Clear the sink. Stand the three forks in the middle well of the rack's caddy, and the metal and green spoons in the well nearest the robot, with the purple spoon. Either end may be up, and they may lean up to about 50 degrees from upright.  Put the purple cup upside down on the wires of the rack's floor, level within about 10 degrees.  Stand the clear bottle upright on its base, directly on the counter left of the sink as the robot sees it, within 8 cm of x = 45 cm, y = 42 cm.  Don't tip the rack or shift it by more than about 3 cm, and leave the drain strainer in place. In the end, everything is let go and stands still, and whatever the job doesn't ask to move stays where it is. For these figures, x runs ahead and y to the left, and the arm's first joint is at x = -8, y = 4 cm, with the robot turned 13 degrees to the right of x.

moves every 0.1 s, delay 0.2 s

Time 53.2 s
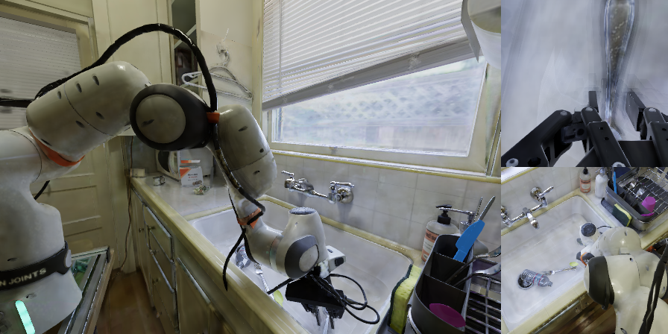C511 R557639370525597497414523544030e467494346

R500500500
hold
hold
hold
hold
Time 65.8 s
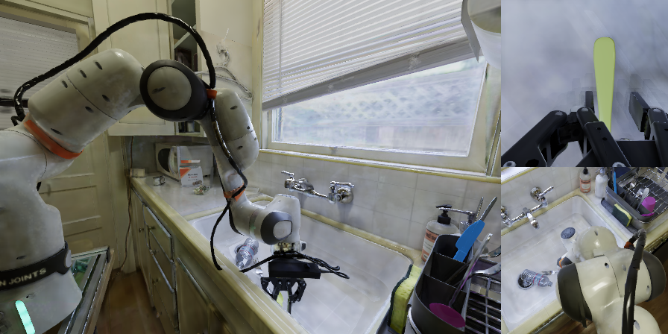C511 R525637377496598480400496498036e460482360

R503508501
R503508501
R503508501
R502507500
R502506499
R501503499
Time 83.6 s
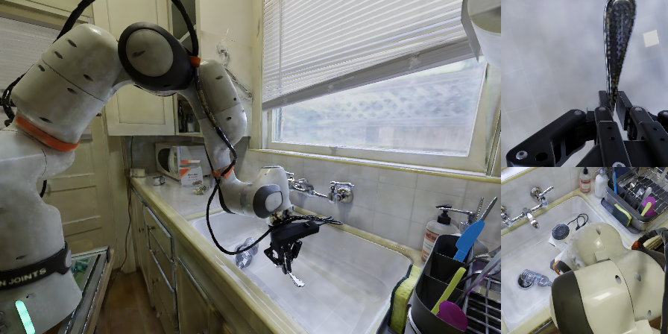C511 R534610392522597492409517463010e450465359

R526427441475496487490
R527428442475496487490
R529427444475497488490
R531426446475497488490
R534425449475498488490
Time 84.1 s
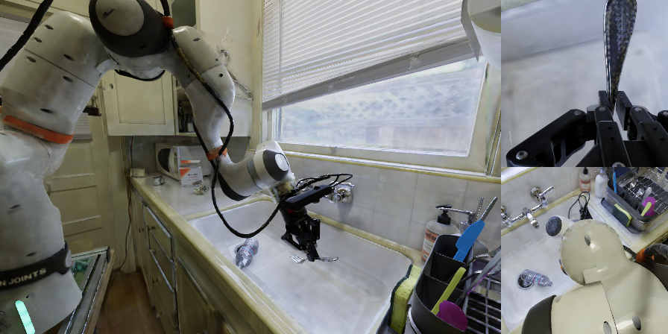C511 R548584371542584466416521450010e439454362

R536424451475498488490
R537425452475498488490
R538425453475499488490
R538425453475499488490
R539424453475500489490
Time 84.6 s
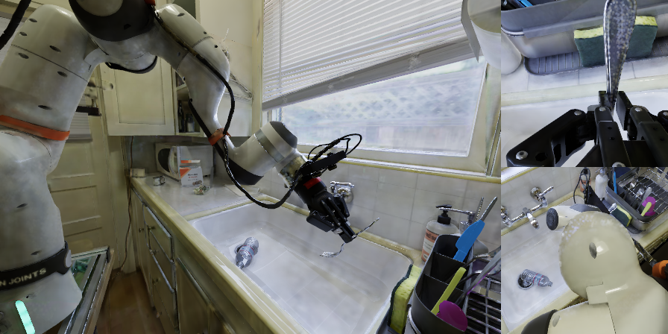C511 R563557352557562446422518439010e435450361

R539425454474500489490
R541425454473500489490
R540435456473501489490
R539445459473501490490
R534464466476502491490
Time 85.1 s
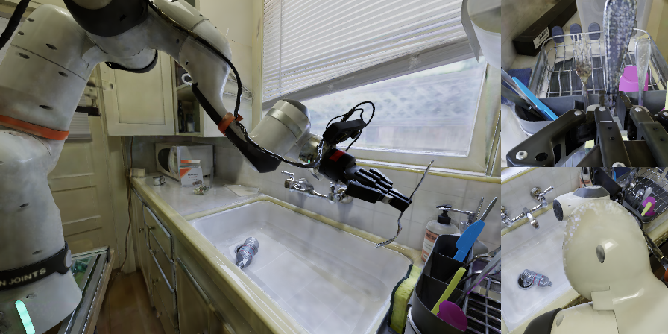C511 R578529335566533432426510433010e435450361

R530479473480502492490
R521491484486503495490
R513497492491502497490
R508498497495502498490
R504496498497502498490
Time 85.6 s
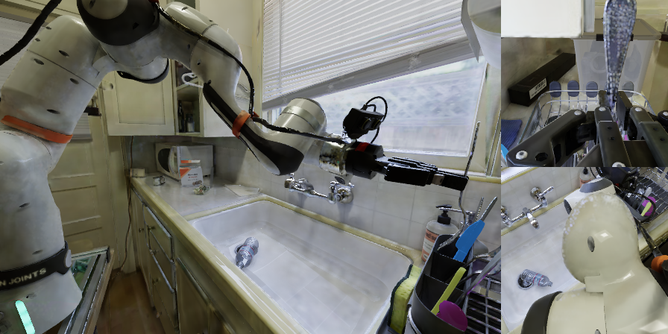C511 R587520325567513427426501432010e439454363

R502495497498502498490
R501496497498502498490
R501498497
hold
hold
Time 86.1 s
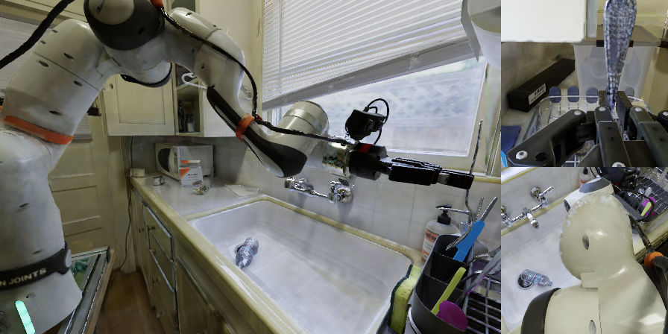C511 R588519325567510426426501433010e441456364

hold
hold
hold
hold
R498511502499501500490
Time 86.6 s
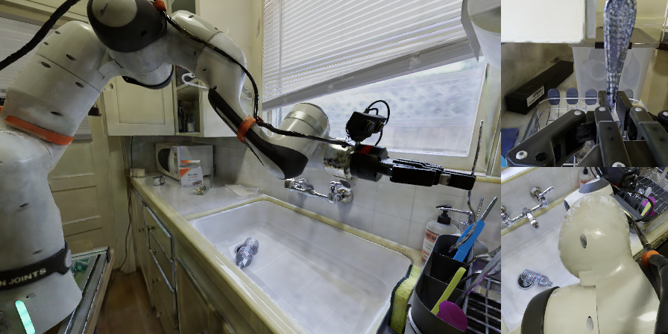C511 R588520325566509426425501433010e442458365

R496523504
R496536505
R496545504
R497551503
R498553501
R499548501
R501543500501500501490
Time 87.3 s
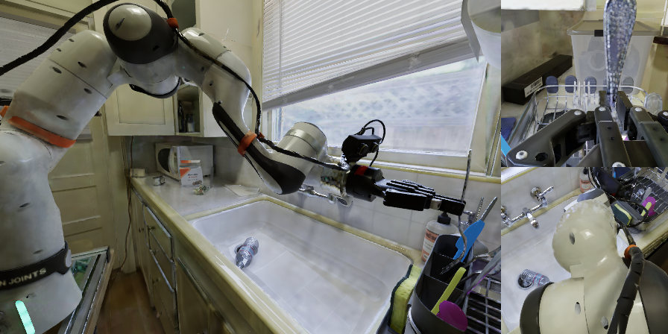C511 R587535326566508425425500434010e445463368

R503534500
R504527499503500502490
R504517499503501502490
R503511498503501502490
R502506498503501502490
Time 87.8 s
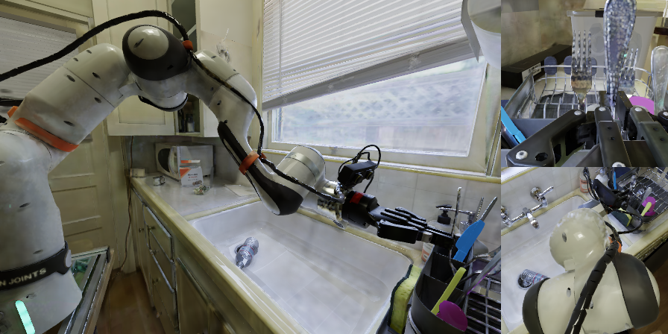C511 R587547326566509425425499434010e449469370

R501506499503501502490
R500506499503501502490
R500506499503501502490
R499506498503501502490
R499504498
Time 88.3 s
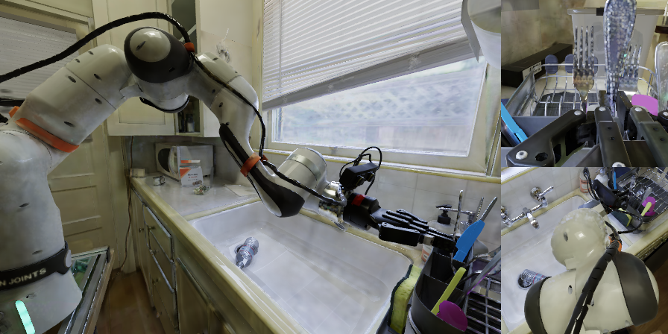C511 R588548326566509425425500434010e450470370

R499502499
hold
hold
hold
hold
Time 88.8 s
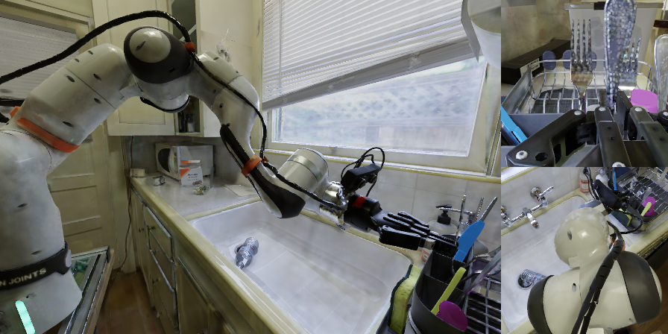C511 R588549325565511425424501435010e451470369

hold
R499498500
R499498500
R498499500
hold
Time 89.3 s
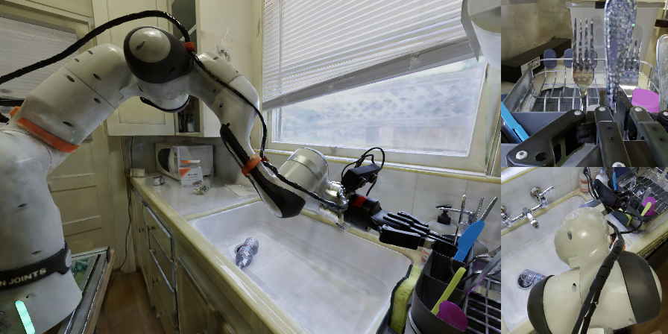C511 R588549326565512425425500434010e451470369

hold
R498501499
R498501499
R498501500500500500540
R498501500500500500540
R498500500500500500540
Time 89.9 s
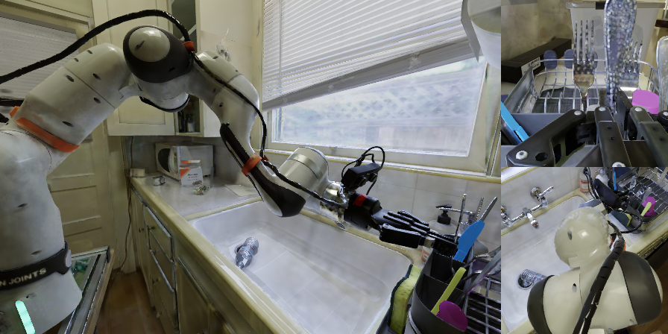C511 R588548326565512425425500434012e450470369

R498500501500500500540
R488502511507499501540
R478503521514499501540
R460513536525499502538
R446520547533500503530
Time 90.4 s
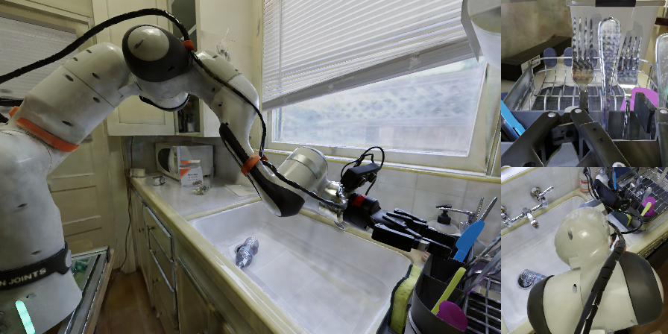C511 R586550327566516426425502434054e448467368

R435528552536502503522
R430533553537503504514
R430537552536505504505
R431540551536507505500
R434541551534509506500
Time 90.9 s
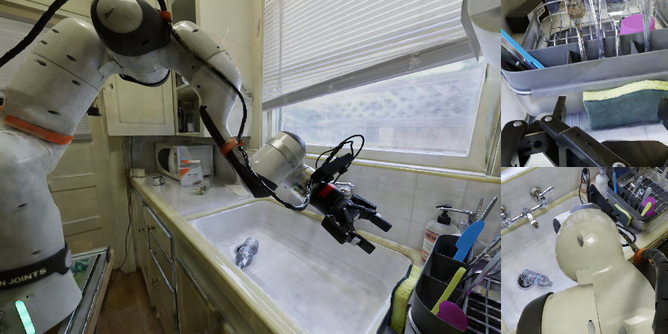C511 R567560348563549440424524439084e439455364

R437541551533510507500
R440540551532512507500
R442540551532513508500
R445539553531514509500
R446539554530514510500
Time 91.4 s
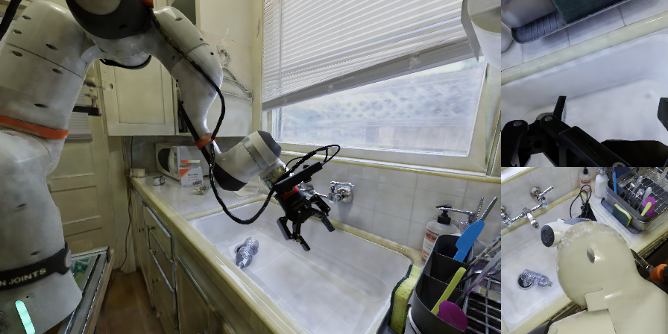C511 R544575371552577462416537460084e432448361

R448538555529515512500
R449537556528515513500
R452537558526515515500
R454537559525514516500
R456539561525515518500
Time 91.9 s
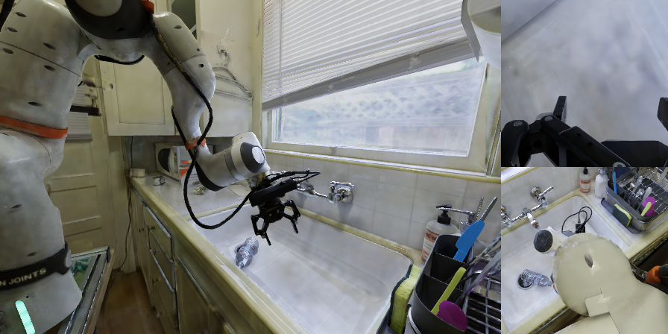C511 R524587395534593488406533488084e432448360

R458543563525515519500
R461546564525515521500
R463549566525516523500
R470550560524515524500
R478550556523515524500
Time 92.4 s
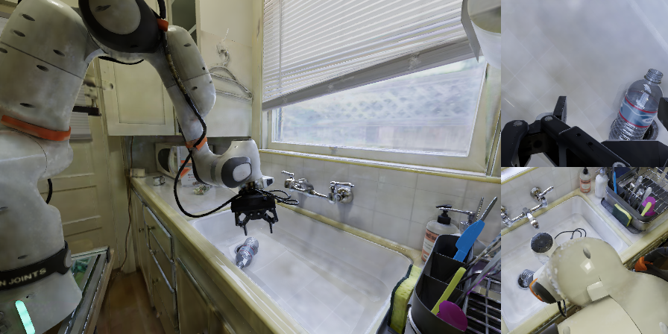C511 R505597420512598515401510513084e439453357

R491547541520513521500
R499543530517511518500
R504534519512508512500
R506525513507505508500
R505517510504503505500
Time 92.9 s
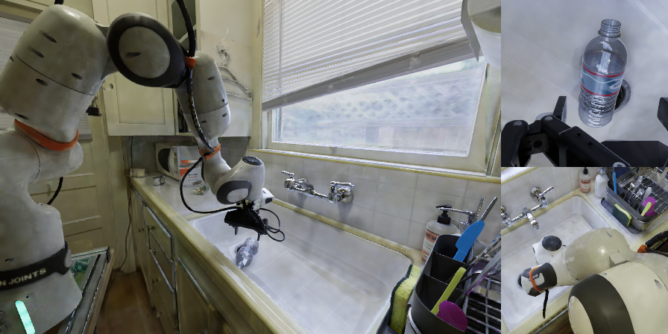C511 R498609433493593535405484525084e452464350

R503512509503502504500
R502510507502501503500
R501511505501501503500
R501511503501501503500
R500510501
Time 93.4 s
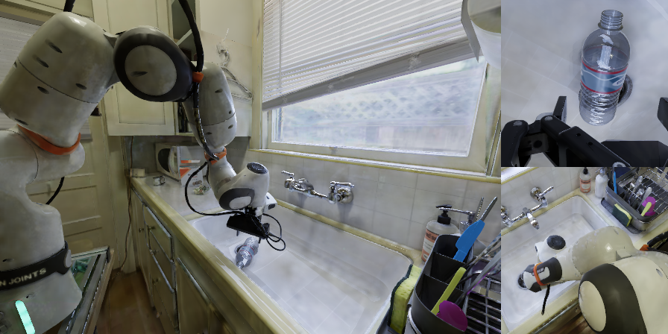C511 R499610435492592538406481526084e456469348

R500507500
R500503499
R500500498
R500498497
R499497497
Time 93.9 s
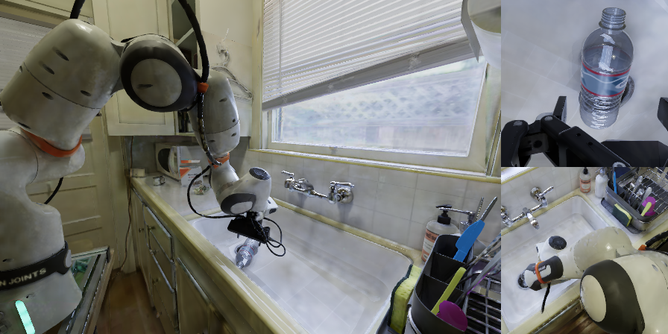C511 R499614436490591540406478527084e458472348

R499498497
R499498497
R499498497
R499498497
R499497498
R499498498
R499498498
R499499498
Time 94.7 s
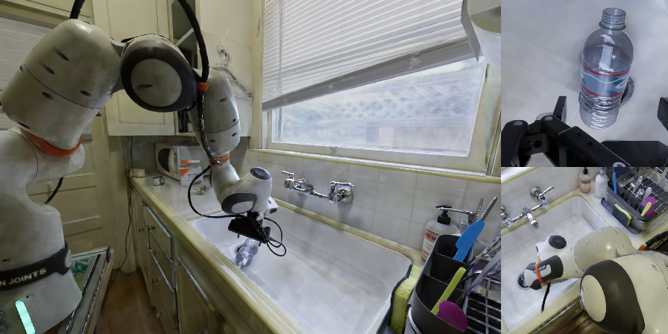C511 R499613436490591540406478527084e458472348

R498500498
R498500498
R498501499
hold
hold
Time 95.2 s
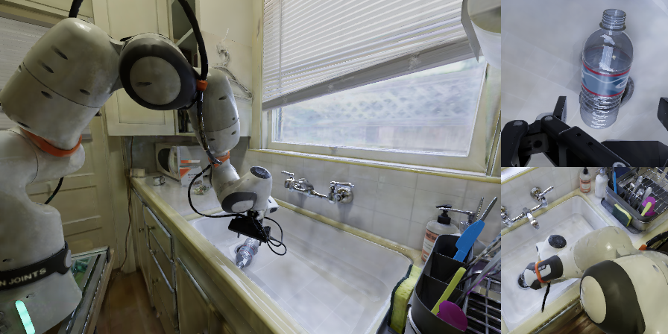C511 R499613435490591539406478527084e457471348

hold
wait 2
R497523514499502499500
R493546527499504499500
R493556533499504499500
R495560538501504499500
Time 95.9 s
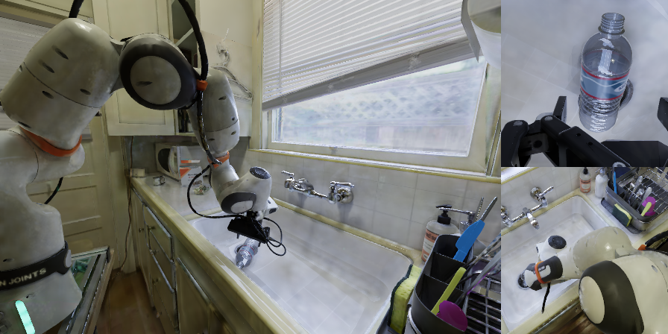C511 R498616435490592537406479527084e458473351

R500553533502504500500
R505545525503504500500
R508534518503504500500
R509526514503504500500
R508518511502503500500
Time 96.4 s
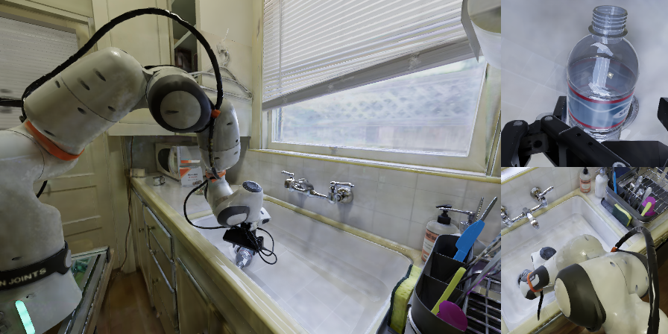C511 R494631444491593536406480528084e460482361

R507514510502503500500
R505512510
R504511509
R503511509
R503511508
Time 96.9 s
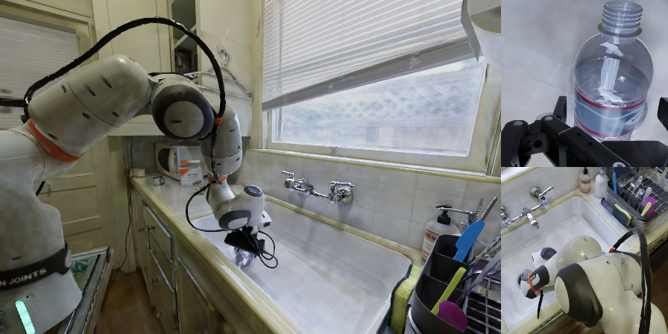C511 R495632444491593537406480529084e462486361

R503511507
R502509506
R502505504
R501501502
R501498500
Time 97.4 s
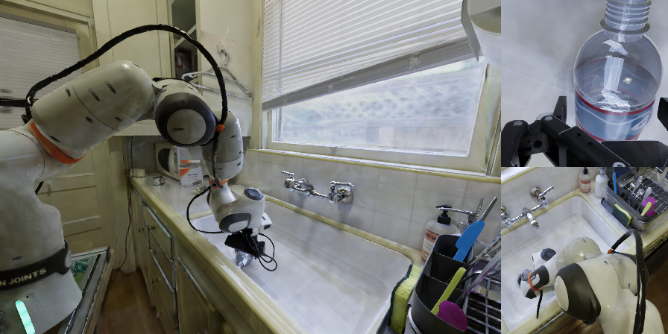C511 R495636446492592538407479531084e462489362

R500497499
R500497499
R499497498
R499497498
R499497498
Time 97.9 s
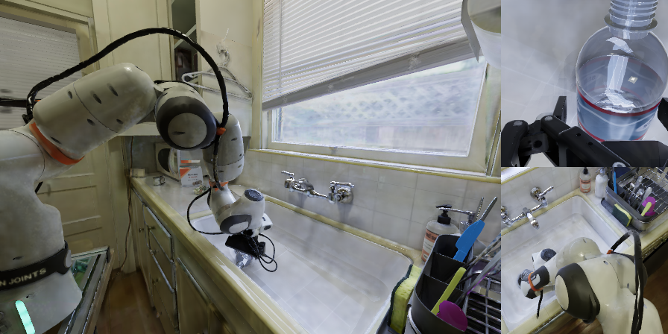C511 R496636447492592538407479531084e463490362

R499497498
R499497498
R499497498
R499497498500499500460
R498497498500499500460
R497498498500499500460
R497498498500500500460
R495485499500500501460
R495471500500500501460
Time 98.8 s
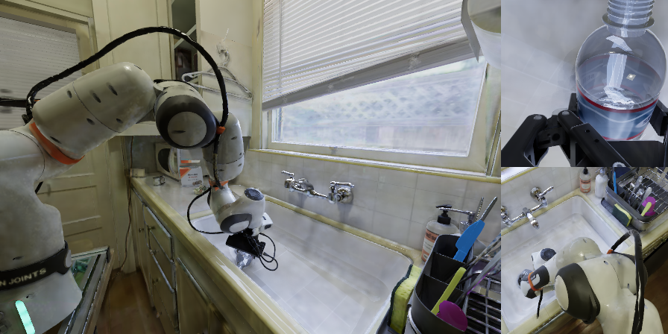C511 R496635447493592538407480530062e462488362

R489446506500504506460
R482425511500508511460
R471414517499513518490
R463411520497516523490
R455415524496519527490
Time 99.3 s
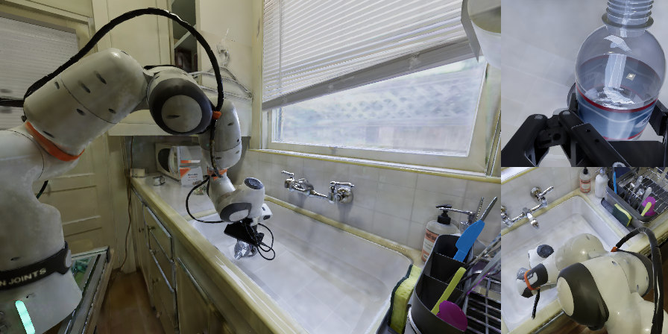C511 R493619451488591540411473536062e459478359

R450420528495521530490
R447426533493522532490
R445430536492523534490
R444434541490524536490
R444436548489524537490
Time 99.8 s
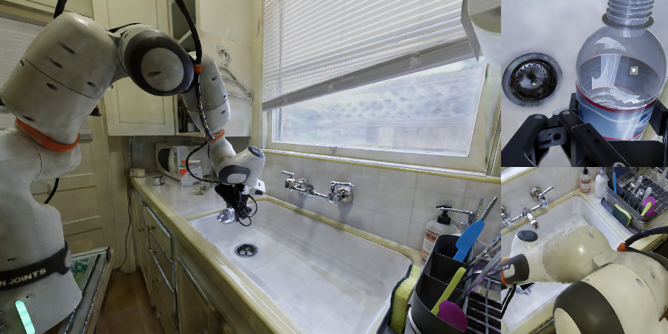C511 R475591461466586539437449559062e449463358

R443441554487525539490
R441444559485524540490
R439451562481524543490
R438456563479523544490
R442467563476521545490
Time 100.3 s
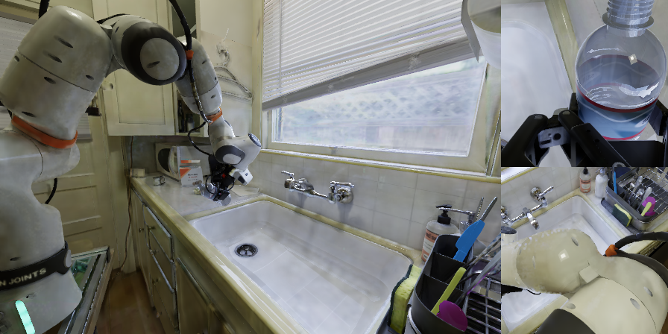C511 R451572475442572537485446583062e444459363

R446478562474520546490
R458493555475517544490
R468503549476514541490
R483510538481511534490
R494512530485508528490
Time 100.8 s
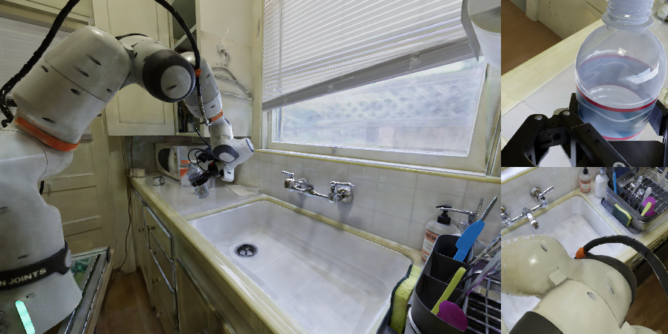C511 R428565490420551532526481595062e446466373

R502506524492506520490
R505499520497504513490
R506493518500503509490
R505491516502502506490
R504490515502502505490
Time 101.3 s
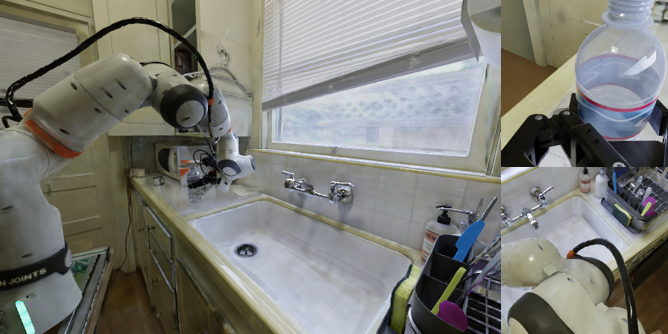C511 R425570494413539530533501594062e450478379

R503492515502501505490
R503495513502501504490
R504498510502501503490
R503500506
R503500502
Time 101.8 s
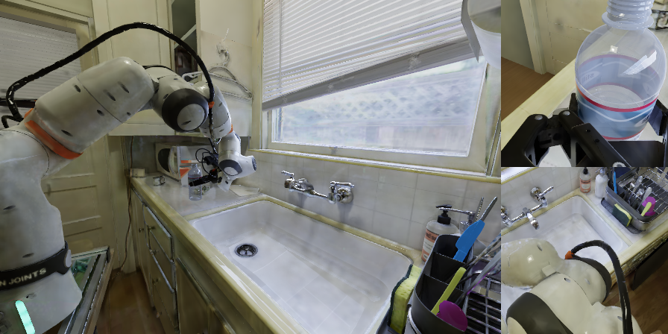C511 R425568497412535532534501594062e450480380

R502500499
R500499498
R499499498
R499499498
R499499498
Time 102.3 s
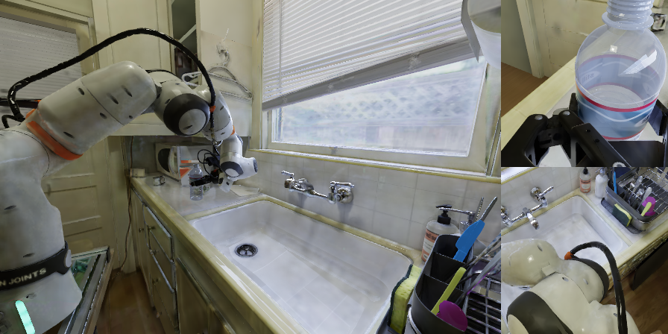C511 R426568498411533532535501594062e451482381

R499499498
R499499498
R499499498
R499499498
R499508498500500498490
R499517498
R499519498
R499521499
R500519501
R500517502500500497490
R500515503500501497490
R501514503500501497490
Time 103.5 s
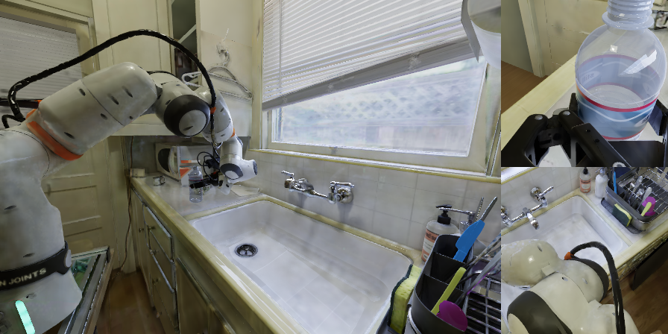C511 R426571497411533532534501594062e451482381

R501513504500501497490
R501513503
R501512503
R501512503
R500511502
R499508501
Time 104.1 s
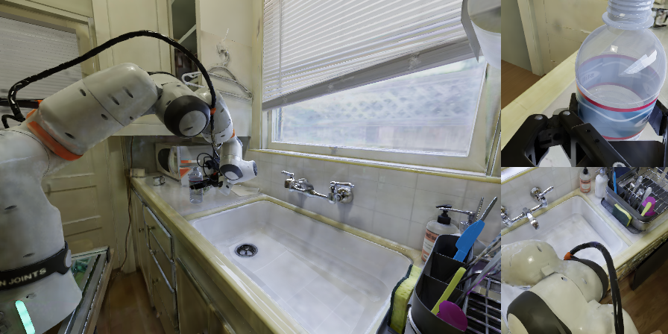C511 R426573497412534533535501594062e451483381

R500504500
hold
R501501499500499499522
R501501499500499499522
R501501499500499499522
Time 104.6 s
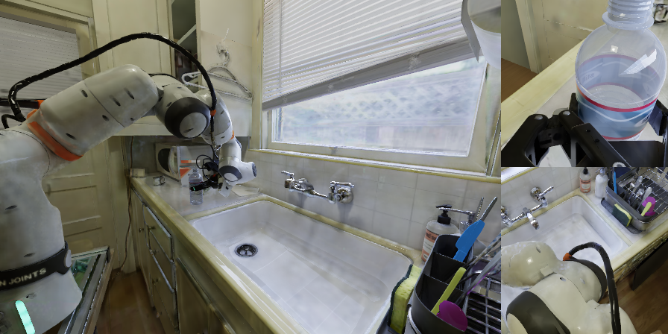C511 R426574498412535533535500594062e451483382

R501499500500500500515
R513498497500501501507
R524498493
R535497488
R540494485
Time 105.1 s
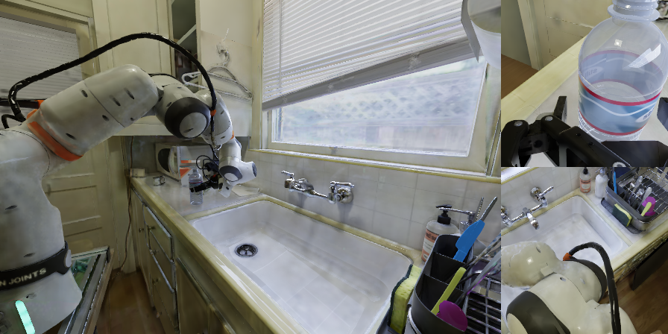C511 R428576497413537533535500594084e452484381

R541487483500499503500
R539483484501498503500
R536478485500498503500
R534474486500499504500
R523479490499499504500
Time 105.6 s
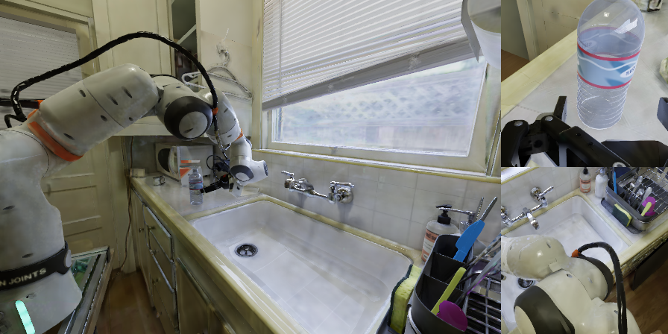C511 R443574492414538533536499593084e453484379

R513485493499499504500
R504491496498499503500
R499493497498499503500
R498494498498499503500
R498494498498499503500
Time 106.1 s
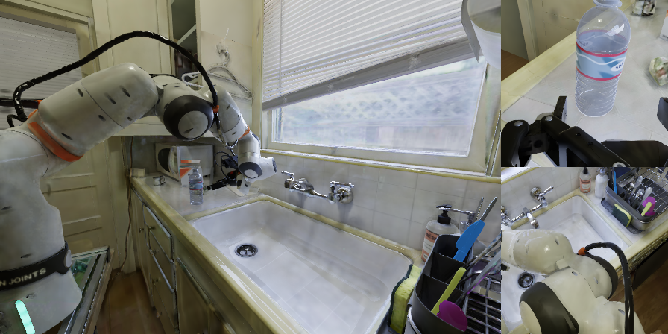C511 R449570490414538534536497593084e455484377

R499495498498499503500
R501496499
R501498500
hold
hold
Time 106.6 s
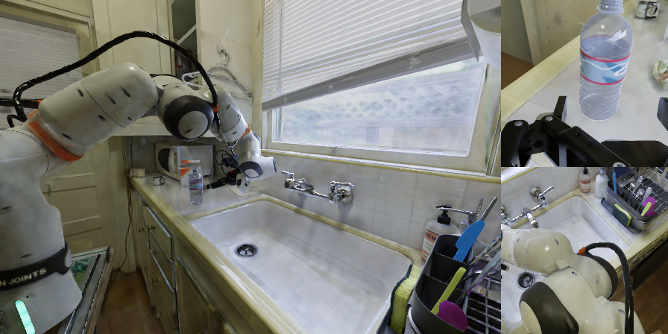C511 R448568489412536532535500594084e455485377

hold
hold
hold
hold
hold
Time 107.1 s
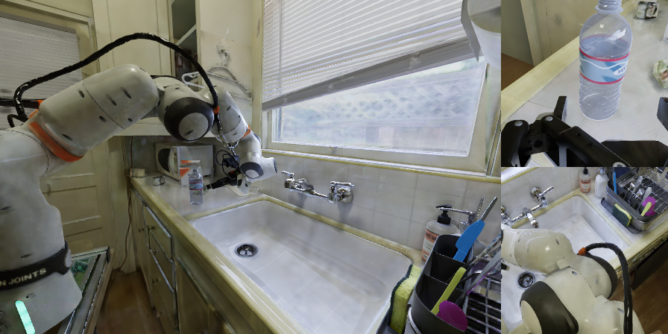C511 R448569489412535532535500594084e455485377

hold
hold
hold
hold
hold
